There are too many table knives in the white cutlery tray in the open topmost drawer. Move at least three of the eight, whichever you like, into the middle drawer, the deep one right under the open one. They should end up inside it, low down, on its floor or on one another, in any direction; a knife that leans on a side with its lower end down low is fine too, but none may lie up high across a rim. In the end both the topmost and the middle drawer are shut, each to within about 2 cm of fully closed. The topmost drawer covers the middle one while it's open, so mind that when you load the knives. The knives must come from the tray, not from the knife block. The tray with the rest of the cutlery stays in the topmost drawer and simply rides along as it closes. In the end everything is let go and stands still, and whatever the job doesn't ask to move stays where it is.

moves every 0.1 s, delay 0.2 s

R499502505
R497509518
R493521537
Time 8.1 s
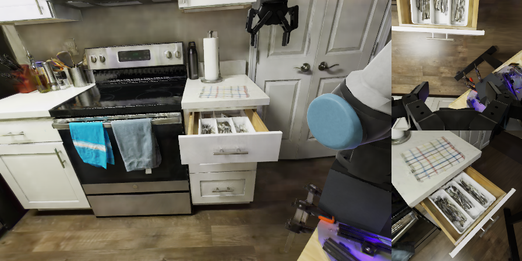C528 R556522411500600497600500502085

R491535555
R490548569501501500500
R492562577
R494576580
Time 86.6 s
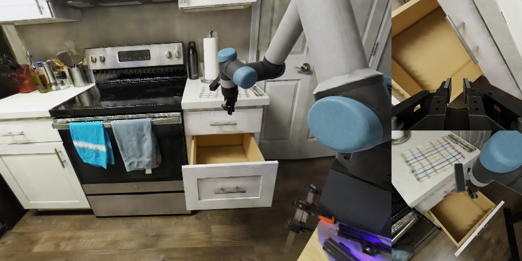C528 R542596480513594531559468574019

R514480511
R504493504
R500498502
R500498502
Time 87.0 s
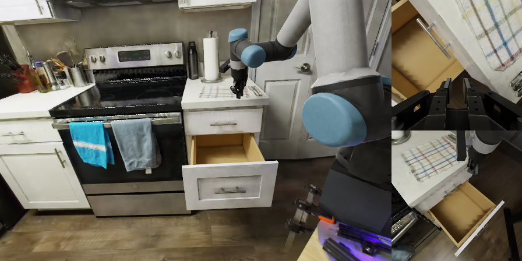C528 R552583489513595530564469571019

R500498501
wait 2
R502500507499503501500
R509500524497510504500
R520501547495520507500
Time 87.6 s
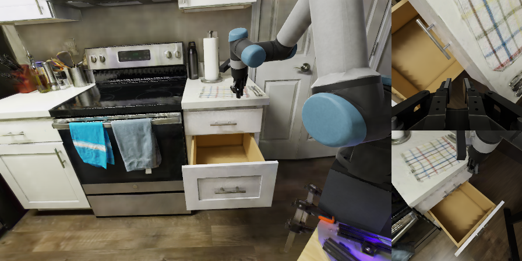C528 R552583489512595530564469571019

R534502566492530510500
R547502576490536511500
R557501577489540512500
R562500571489540511500
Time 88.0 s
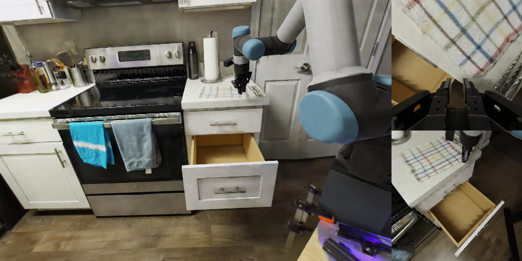C528 R560582506510597520582480553019

R561500559489537510500
R552500544491530508500
R535501526494520505500
R516502511497509502500
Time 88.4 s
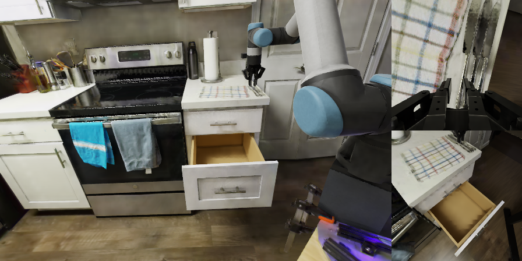C528 R583581533501600502600498506019

R504504502
R500504499
R500504499
R500504499
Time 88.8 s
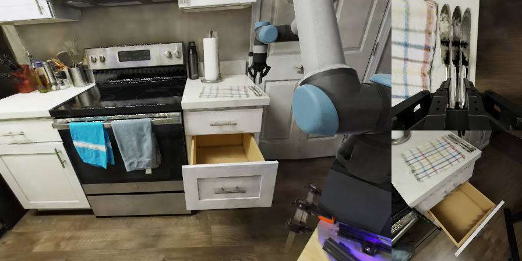C528 R587580536500600500600500498019

R500504499
R500503499
R500502499
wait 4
R500506500500500500539
R500512500500500500539
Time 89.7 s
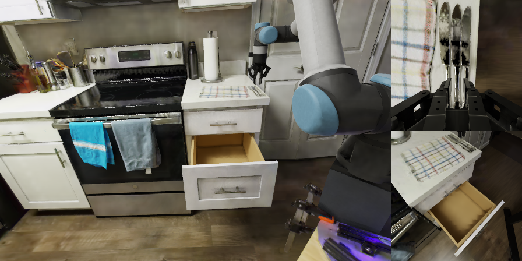C528 R587581535500600500600500498019

R500517500500500500538
R500517500500500500525
R500512500500500500513
R500511500
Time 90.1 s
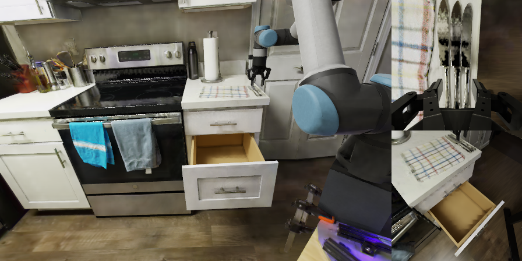C528 R587585535500600500600500498051

R500510500
R500509500
R500507500
R500506500
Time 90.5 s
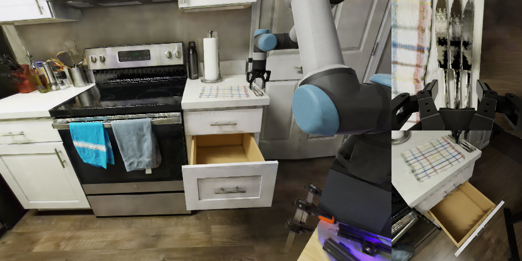C528 R587590535500600500600500498058

R500505500
R500502500
R500500500500500500460
R500500500500500500460
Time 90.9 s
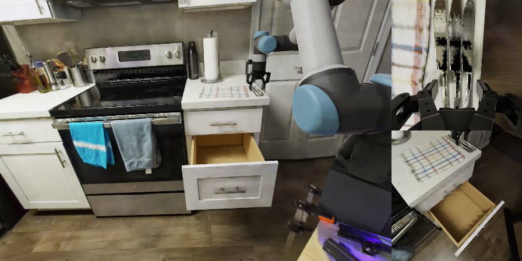C528 R587591535500600500600500498058

R500500500500500500460
R500500500500500500460
R500500500500500500460
R500500500500500500461
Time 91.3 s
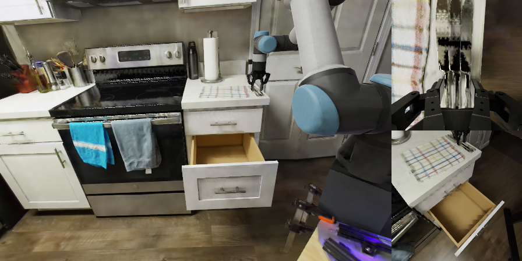C528 R587591535500600500600500498040

R500500500500500500461
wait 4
R500494500
R500488500
R500483500
R500480501
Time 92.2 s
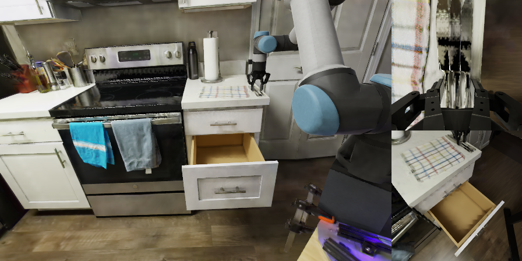C528 R587590535500600499600500498039

R500478502
R500480503
R500485503
R500490503
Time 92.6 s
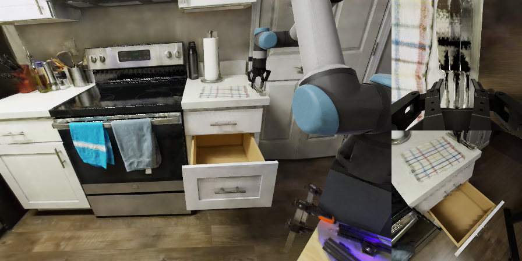C528 R587586535500600499600500498039

R500492503
R500493502
R500493502
R500494502
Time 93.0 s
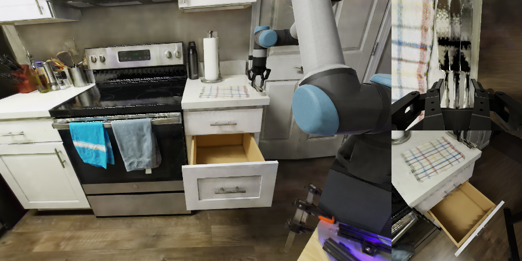C528 R587585535500600499600500498039

R500497501
hold
hold
hold
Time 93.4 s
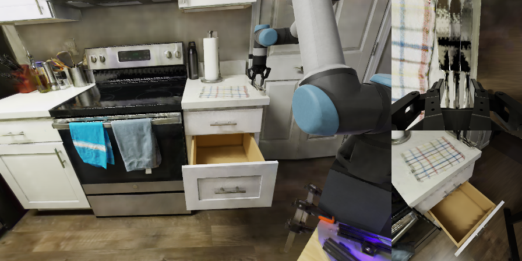C528 R587583535500600500600500498039

hold
R492499495500498500490
R472498480499492500490
R443496457498482500490
R418495432498473501490
R404495409497467501490
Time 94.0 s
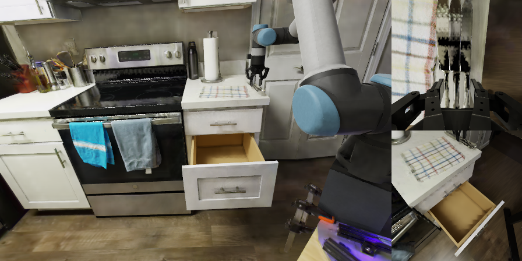C528 R582583531500600499600500504039

R403496390497463501490
R410498376496460501490
R424500370496460501490
R440503373496463501490
